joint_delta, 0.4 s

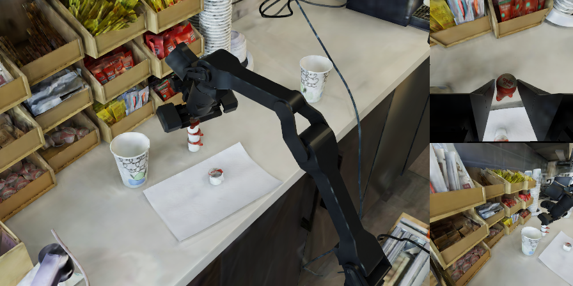R joints 0 125 124 -64 9 18, 518 -31 85, 42 -17 -89, -35 -94 1, 39. Camera -169 641 868, 50 -55 -66, -74 -67 0

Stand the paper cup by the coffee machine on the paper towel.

R500499498502500500510
